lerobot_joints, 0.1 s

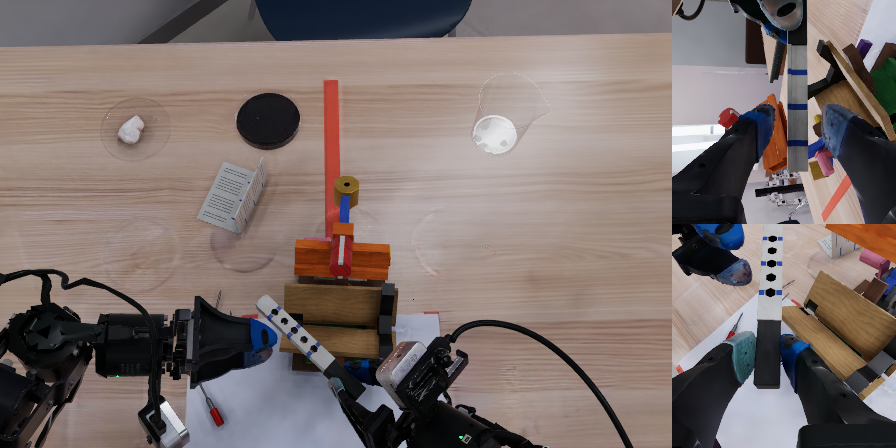R joints -14 38 -38 107 29 8 -10, 208 -6 147, 53 72 -44, 70 -67 -25, 15. L joints -27 -43 59 60 42 25 -67, 239 63 153, 1 -98 -21, -13 21 -97, 30. Camera 125 2 814, 33 -1 -94, -3 -100 0
{"right_j1.pos": -14.2, "right_j2.pos": 37.7, "right_j3.pos": -38.0, "right_j4.pos": 106.6, "right_j5.pos": 29.4, "right_j6.pos": 8.4, "right_j7.pos": -9.7, "right_grip.pos": 16, "left_j1.pos": -26.6, "left_j2.pos": -43.3, "left_j3.pos": 59.3, "left_j4.pos": 60.4, "left_j5.pos": 42.5, "left_j6.pos": 24.9, "left_j7.pos": -67.3, "left_grip.pos": 32}

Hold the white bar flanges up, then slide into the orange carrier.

{"right_j1.pos": -14.2, "right_j2.pos": 37.7, "right_j3.pos": -38.0, "right_j4.pos": 106.6, "right_j5.pos": 29.4, "right_j6.pos": 8.4, "right_j7.pos": -9.7, "right_grip.pos": 0, "left_j1.pos": -26.5, "left_j2.pos": -42.3, "left_j3.pos": 60.2, "left_j4.pos": 62.2, "left_j5.pos": 44.1, "left_j6.pos": 23.3, "left_j7.pos": -64.3, "left_grip.pos": 32}
